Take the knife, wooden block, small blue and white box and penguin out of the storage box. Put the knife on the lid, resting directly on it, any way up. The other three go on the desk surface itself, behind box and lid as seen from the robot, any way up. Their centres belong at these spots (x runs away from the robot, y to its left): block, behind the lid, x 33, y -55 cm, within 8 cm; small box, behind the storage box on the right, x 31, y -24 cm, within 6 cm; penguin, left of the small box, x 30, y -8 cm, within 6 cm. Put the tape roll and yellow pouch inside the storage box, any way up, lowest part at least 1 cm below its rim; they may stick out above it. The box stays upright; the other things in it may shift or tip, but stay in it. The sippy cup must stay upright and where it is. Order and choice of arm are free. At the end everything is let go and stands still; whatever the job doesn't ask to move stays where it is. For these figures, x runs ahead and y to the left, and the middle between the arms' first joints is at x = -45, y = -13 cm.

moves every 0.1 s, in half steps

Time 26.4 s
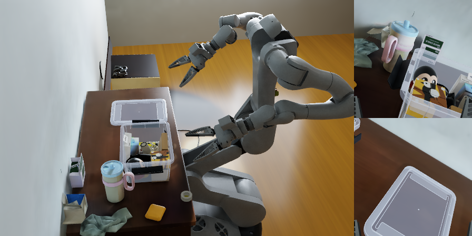C535 R500751710423564491458461582119e606717778 L515763579408538490477467592119e679718591

R495510486496498502493
R488520471492496506493
R476528441485492513477
R465532418479488515481e560532472
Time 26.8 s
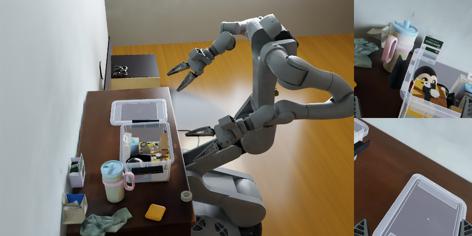C535 R496756702420558484457463582096e609723775 L515763579408538490477467592119e679718591

R456524394479484517475e518502495
R457528378483480517484e465486514
R451510379497478516483
R441488383509478517491
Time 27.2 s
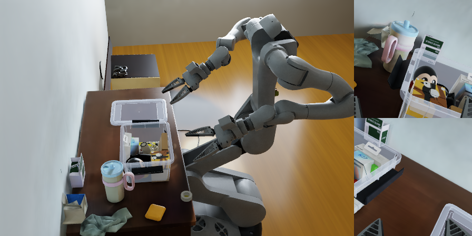C535 R490764678420551469448467579067e601724775 L515763579408538490477467592119e679718591

R423458388513478523487
R409446383514478527492e356618410
R399442360516472531486e360640378
R400438332516466531490e352614371
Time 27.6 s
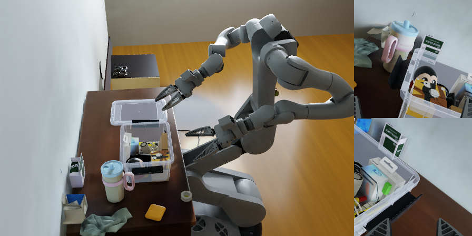C535 R480764660420546462442456569048e579733767 L515763579408538490477467592119e679718591

R413448345522460529487e352544407
R429462380528458526492e367484452
R447472445537460518494
R467482482547460511500
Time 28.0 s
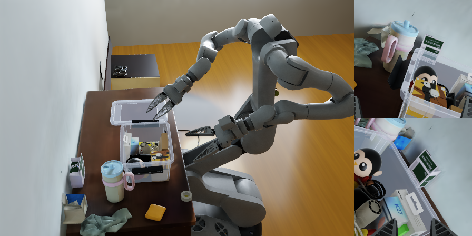C535 R472763639430548448430438536036e555732757 L515763579408538490477467592119e679718591

R470482496551462511500
R470482496551462511500
R468478496549460511495
R467472492547458511495
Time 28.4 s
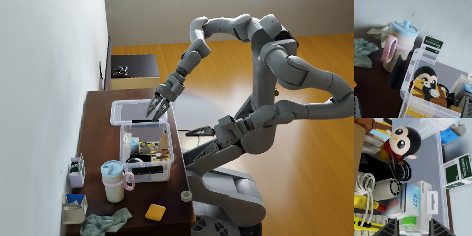C535 R471767638445567450428432488032e538712757 L515763579408538490477467592119e679718591

R471472486547458511500
R473476484547458509500
R479482483547456509500
R481488483549456509500
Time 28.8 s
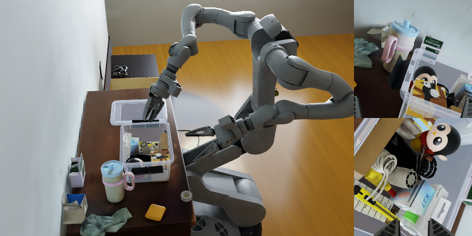C535 R468768637456581461440442445031e526693750 L515763579408538490477467592119e679718591

R485494483549456507493
R487498483549456507493
R491502487548456505495
R493506488550454505500
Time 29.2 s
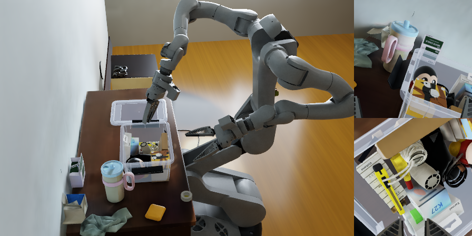C535 R467769636464591480464466413023e517680734 L515763579408538490477467592119e679718591

R493510490550454505500
R495512490550454505500
R498512492546460503500e490446396
R498512492540464504500e498448400
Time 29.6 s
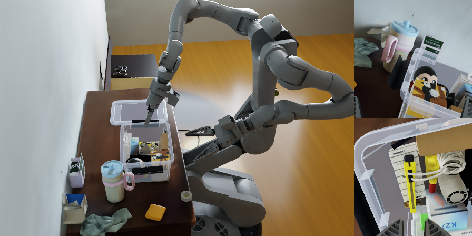C535 R466773636465594501492499400023e514672716 L515763579408538490477467592119e679718591

R495500488528472504495
R500500494520482503495
R500502500510490501500e504478470
Re505480486
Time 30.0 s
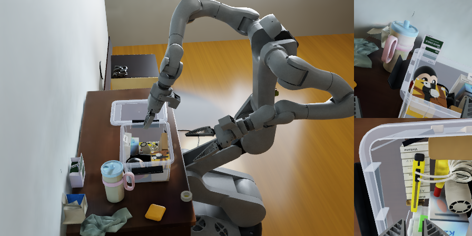C535 R466774635463593508504510401018e514668706 L515763579408538490477467592119e679718591

R496494498
hold
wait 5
R498516502504502494500
R498532500505502490500
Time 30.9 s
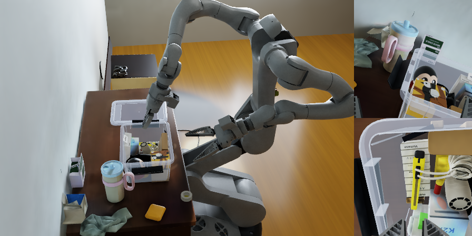C535 R465775634465593509504511401018e515669703 L515763579408538490477467592119e679718591

R498564500507504480500e501542450
R498588500510506471500e504570430
R494584492511504475500
R500586494509502475500
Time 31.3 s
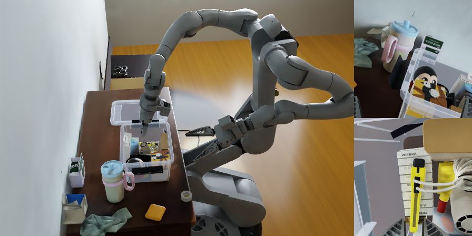C535 R462789635481597517502517402018e516682692 L515763579408538490477467592119e679718591

R508572498507502482500
R512558497503500490500e527574450
R514542495e517536475
R510528499
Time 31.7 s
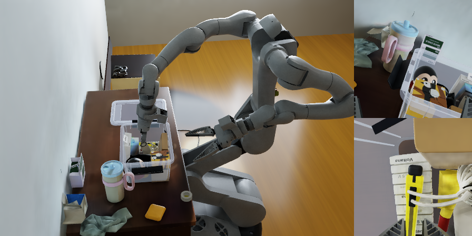C535 R463798635487597519503519402018e520695683 L515763579408538490477467592119e679718591

R508518498
R504514500
R504512502
R504510504
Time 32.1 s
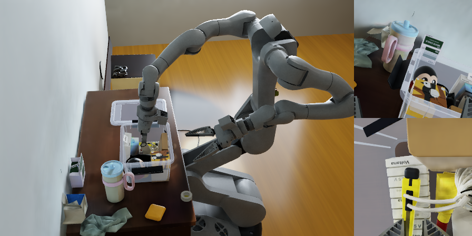C535 R463800634487597518503519402018e520696683 L515763579408538490477467592119e679718591

R502508504
R500506504
R500506504
R502506504
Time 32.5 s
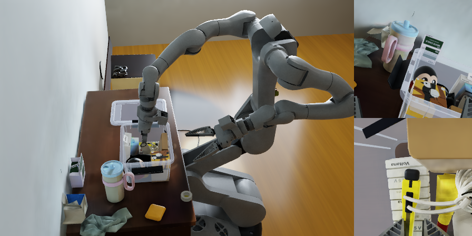C535 R463800634487597519503519402018e520696683 L515763579408538490477467592119e679718591

R502504502
hold
hold
R504502494
R505502488
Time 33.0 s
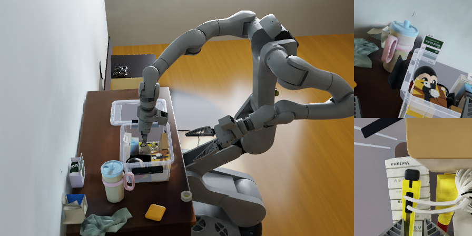C535 R463800634487597519503520402018e521697682 L515763579408538490477467592119e679718591

R507504484
R511504479
R511494483
R509486489
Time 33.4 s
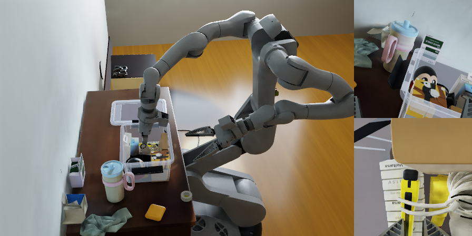C535 R464800632487597520503520402018e522698680 L515763579408538490477467592119e679718591

R502486500494500498505
R493486510490502499505
R489488519490504499507
R489488519490502501505
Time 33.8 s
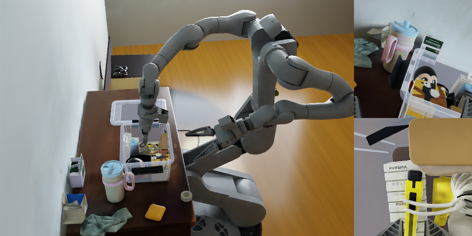C535 R465799634489598513504514401024e518692687 L515763579408538490477467592119e679718591

R491492513e488466527
R488492509
R494492496
R498494496
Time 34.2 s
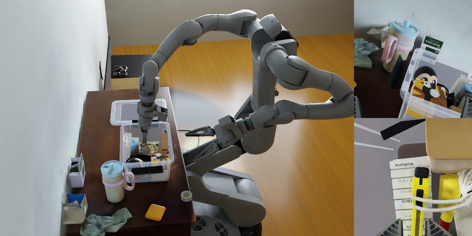C535 R464798635488599512503513401025e516688691 L515763579408538490477467592119e679718591

R498496496
R500496496
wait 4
R500508498
R502518498
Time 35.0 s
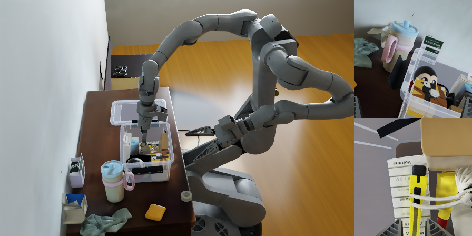C535 R463798634488599511503512401025e516688690 L515763579408538490477467592119e679718591

R504524500
R502522504
R502518504
R502514504
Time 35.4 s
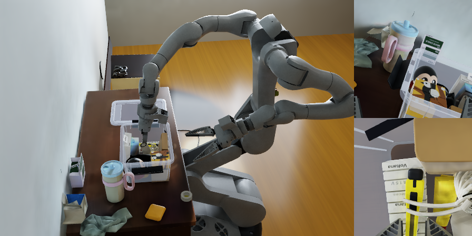C535 R464801634488599511503512401025e517690690 L515763579408538490477467592119e679718591

R500510504502500500495
R500508506502500500495
R502506506502498498490
R502506506502498498490
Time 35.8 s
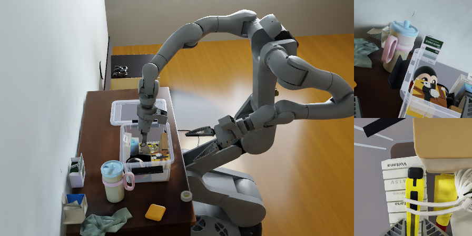C535 R463801634488599511503512401015e517691689 L515763579408538490477467592119e679718591

R504506504502498500492
R504504504502498500494
R504504502500500498495
R504504502500500498495
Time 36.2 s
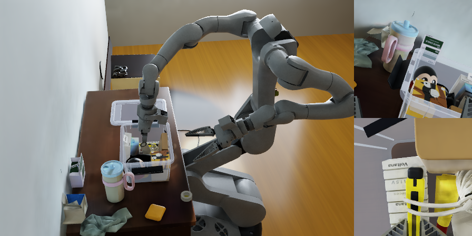C535 R463801634488599512503512401012e517691689 L515763579408538490477467592119e679718591

R504504502500500498505
R504504502
R504502502
R504502502
R504504502
R504504502
R504502502
R504502502
R504504502
R504504502
R504502502
R504502502
R504504502
R502484500
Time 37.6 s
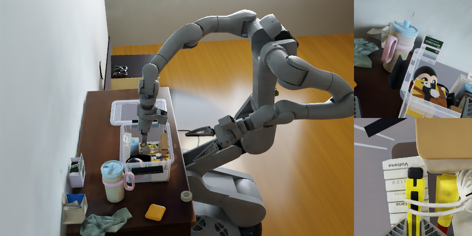C535 R463801635488599512503513401012e517690690 L515763579408538490477467592119e679718591

R502464498
R500434494498498504500
R496416492497498510500
R490386495491498521500
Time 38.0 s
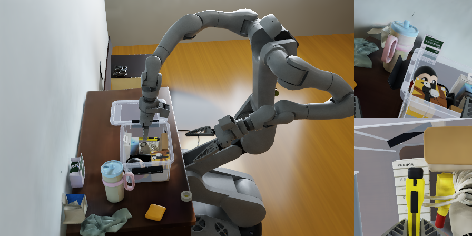C535 R465790634484598511504512401012e516678695 L515763579408538490477467592119e679718591

R488364497490498529500
R480364531490498531500
R476376560490496529500
R472426602495500516500
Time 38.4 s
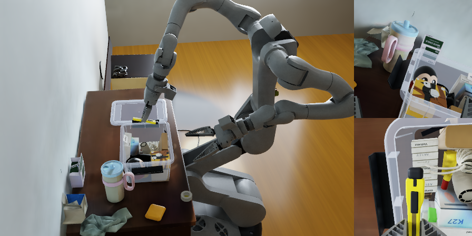C535 R463768643467594504505506400012e518654712 L515763579408538490477467592119e679718591

R471468624498502506500
R474490632
R478494630
R478502630
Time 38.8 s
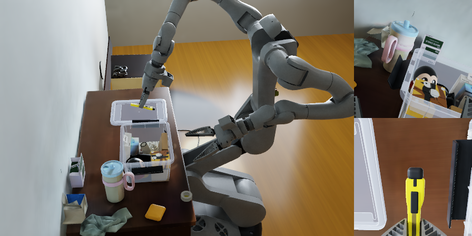C535 R458767670465594504504506400012e524649732 L515763579408538490477467592119e679718591

R480508629
R481526625500500496500e529532584
R481542619502502492500e520546567
R490580605505504482500
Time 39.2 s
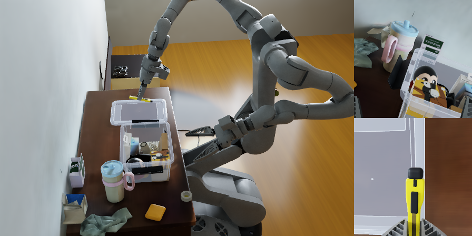C535 R454774694469595505504507400012e528655746 L515763579408538490477467592119e679718591

R495604586508504473500
R496612566508504473500
R501612552509504475500
R506590532507502482500
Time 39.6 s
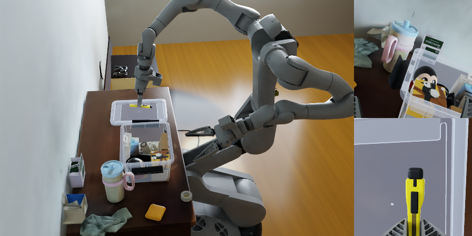C535 R453794707484598511503512401012e522667741 L515763579408538490477467592119e679718591

R507566516503500488500e481562477
R504544506502500494500e491544490
R504536508
R502522504
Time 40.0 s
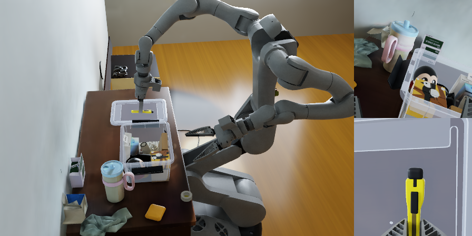C535 R454803708489599512503513401012e519675739 L515763579408538490477467592119e679718591

R498510500
R496502498500500500522
R494500498500500500522
R496500498500500500514
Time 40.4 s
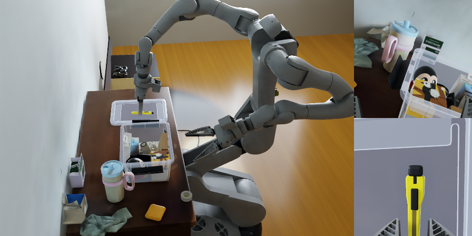C535 R454803708488599512503513401031e519676738 L515763579408538490477467592119e679718591

hold
hold
hold
hold
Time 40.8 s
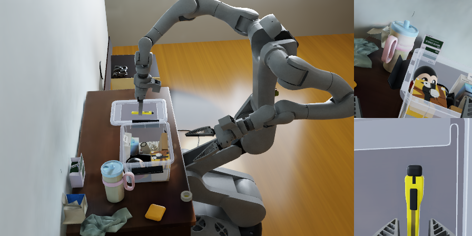C535 R454804708488599512503513401032e519676738 L515763579408538490477467592119e679718591

hold
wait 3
R500484500
R500466500
R499434484496500508506
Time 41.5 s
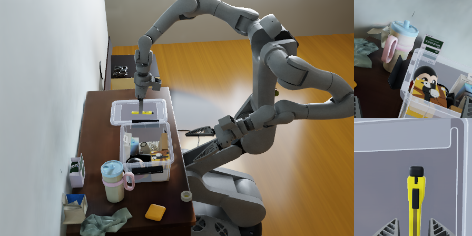C535 R454800708488599512504513401034e520673740 L515763579408538490477467592119e679718591

R498412470493500516506
R497396448488502527513
R496392434486502535511
R497402420484502539516e547466557
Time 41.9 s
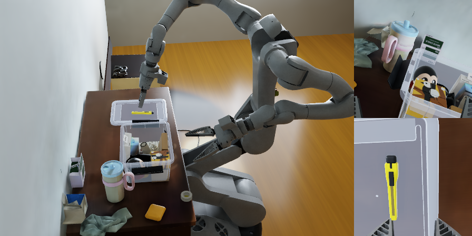C535 R455781696470595505502506400048e527662748 L515763579408538490477467592119e679718591

R501414410484502541512e535488542
R506438391488500527512
R505458383495498512507
R505484381498498504508
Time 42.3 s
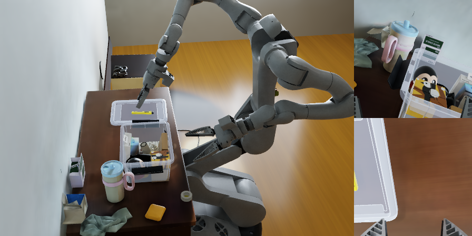C535 R455769673455589498503499400062e526660746 L515763579408538490477467592119e679718591

R511504381500498500505
R509512381502498500506e450526407
R509516379502496500505e456532402
R513524381500498498507
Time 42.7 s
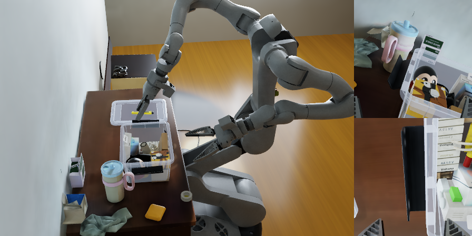C535 R457770648454589497505499400069e518663727 L515763579408538490477467592119e679718591

R511520379500498498505
R510516391500498500505
R508514403
R506510432
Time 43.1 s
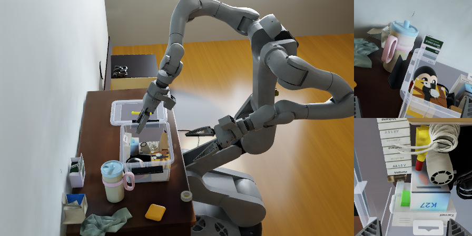C535 R458772627454589497506499400074e514668710 L515763579408538490477467592119e679718591

R505508454502498498500e503498450
R505506478e502492472
R498498494
R496498502
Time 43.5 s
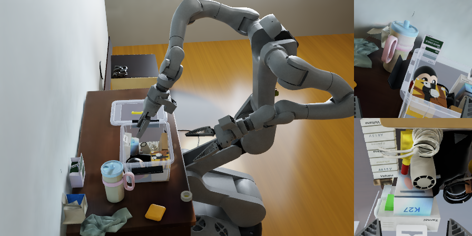C535 R459773622455589497507500400074e514668704 L515763579408538490477467592119e679718591

R496498504
R496498504
R498500504
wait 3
R502518500
R502536500500502500500
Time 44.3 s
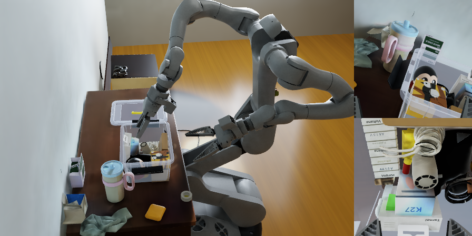C535 R459774623455589497506500400074e514669703 L515763579408538490477467592119e679718591

R500558500500504500500
R498570498498504502500
R494564498
R492554496
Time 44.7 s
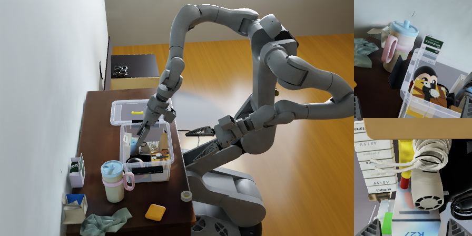C535 R457786623455589497504499400074e514676702 L515763579408538490477467592119e679718591

R488542497
R490534499
R494522498
R498516498
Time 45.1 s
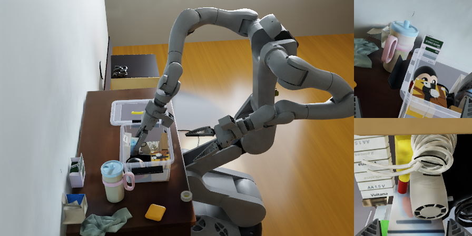C535 R455791622454589497504499400074e514680700 L515763579408538490477467592119e679718591

R500510500502500498495
R500506500502500498495
R502504500500500500492
R506504500500500500492
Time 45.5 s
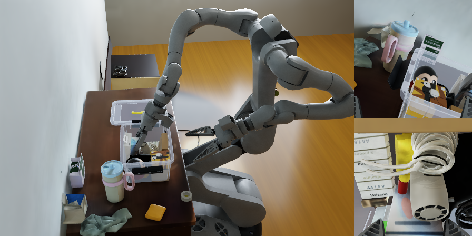C535 R455792622455589498504500400065e514680700 L515763579408538490477467592119e679718591

R504504500500500500492
R500502500500500500492
R500502500500500500492
R500502500500500500495
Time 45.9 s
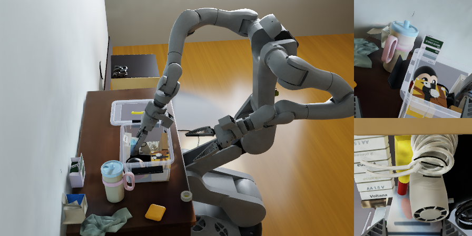C535 R455792622455589498504500400060e514680700 L515763579408538490477467592119e679718591

R502502500500500500495
R502502500500500500506
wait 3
R504484500
R504468500
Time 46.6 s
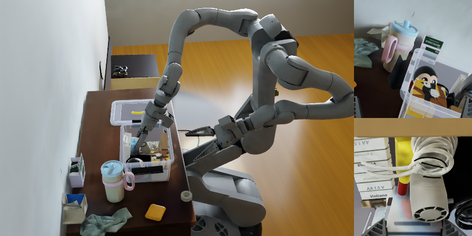C535 R456791623455589498504500400060e514679700 L515763579408538490477467592119e679718591

R502432502
R500406502
R496382502
R494370502
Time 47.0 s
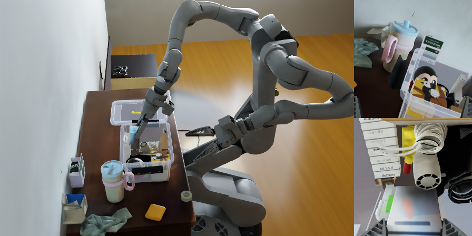C535 R457773623456590498504500400060e514669703 L515763579408538490477467592119e679718591

R479372513
R465378524
R435424550498496502500e510452535
R410466567e504478542
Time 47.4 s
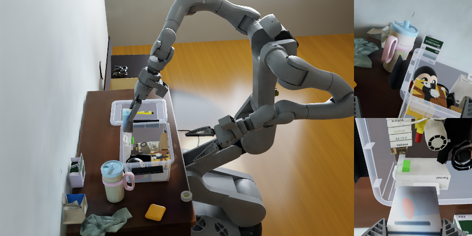C535 R447755631455589497506499400060e516660709 L515763579408538490477467592119e679718591

R401488580500496500500
R400494578
R405508584500496500500
R405514582500494500500
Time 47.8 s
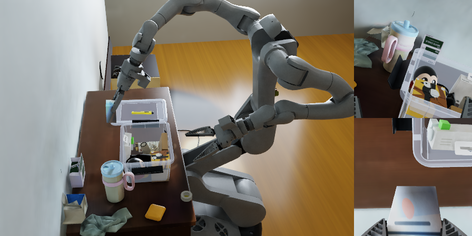C535 R427754646455589495509499400060e515663715 L515763579408538490477467592119e679718591

R416544571
R425572561502498498500
R456606533
R481626511
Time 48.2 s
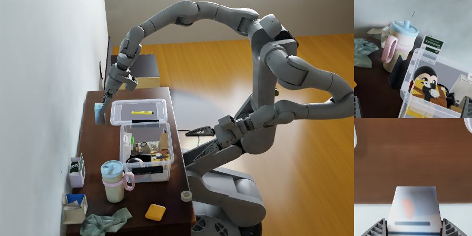C535 R413769656455589495511499401060e513676711 L515763579408538490477467592119e679718591

R496620496
R494602496e501576480
R496574496e503560486
R504558496
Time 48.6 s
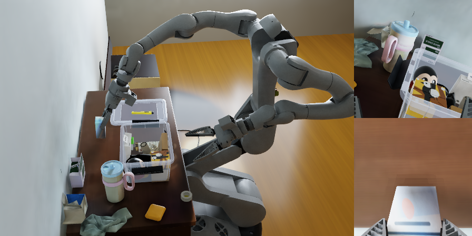C535 R412787657455589495511500401060e513689707 L515763579408538490477467592119e679718591

R504538494
R500528496
R498518498
R498512500
